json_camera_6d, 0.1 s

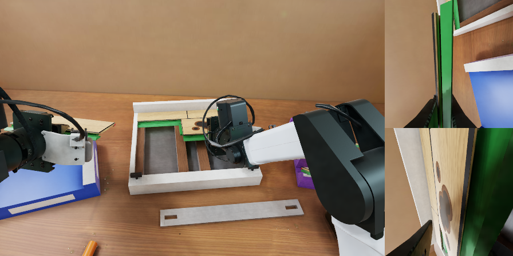R 59 6 754, -22 -16 96, 3 98 18, 44. L -261 5 523, 12 -22 97, -11 97 23, 12. Camera 590, 3 -72 -69
{"right": {"position": [0.059, 0.006, 0.754], "rotation": [0.974, -0.069, 0.215, 0.031, 0.984, 0.176], "gripper": 0.044}, "left": {"position": [-0.261, 0.005, 0.523], "rotation": [0.987, 0.131, -0.091, -0.107, 0.967, 0.231], "gripper": 0.012}}

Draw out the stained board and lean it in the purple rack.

{"right": {"position": [0.070, -0.012, 0.739], "rotation": [0.981, -0.079, 0.178, 0.031, 0.966, 0.257], "gripper": 0.002}, "left": {"position": [-0.264, 0.005, 0.522], "rotation": [0.989, 0.126, -0.082, -0.104, 0.967, 0.231], "gripper": 0.000}}
